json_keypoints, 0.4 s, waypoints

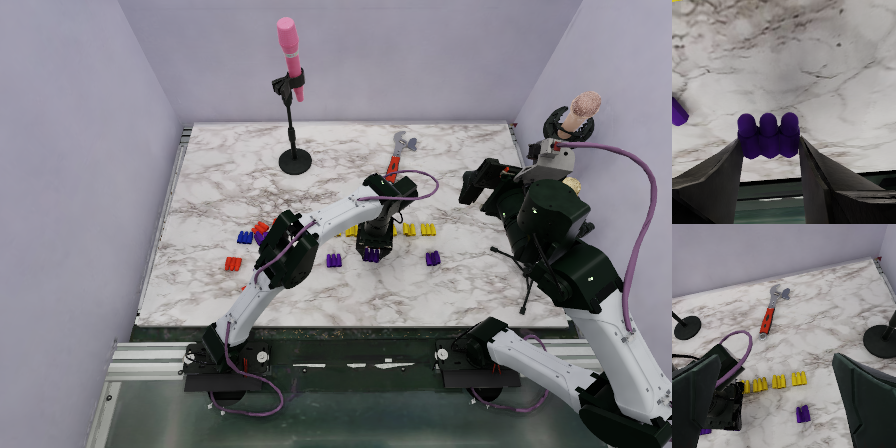R 242 -251 403, 99 -4 -15, -7 -98 -18, 87. L 255 -60 55, 5 -1 -100, -14 -99 0, 40. Camera -174 46 947, 51 -1 -86, -1 -100 0
{"right": {"points": [123.9, -245.6, 421.4, 246.1, -198.1, 412.8, 238.7, -303.1, 393.5]}, "left": {"points": [248.5, -59.0, 175.1, 250.9, -89.2, 55.2, 259.1, -30.2, 55.3]}}

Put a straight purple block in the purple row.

{"right": {"points": [123.8, -245.7, 421.5, 246.1, -198.3, 413.0, 238.6, -303.2, 393.7]}, "left": {"points": [249.4, -72.1, 158.3, 259.7, -94.4, 38.7, 259.0, -49.8, 38.7]}}
